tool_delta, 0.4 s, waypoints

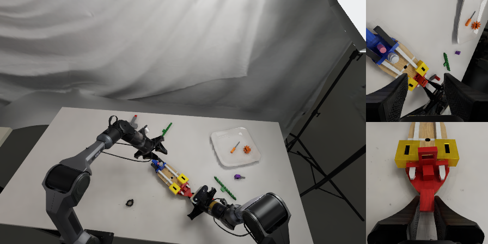R 68 891 294, -56 64 53, 69 0 73, 18. L -80 757 436, 66 75 -2, 74 -65 17, 50. Camera 919, 2 77 64, 100 -3 0

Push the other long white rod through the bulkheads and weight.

R500501500500499501485 L505525480483500464501
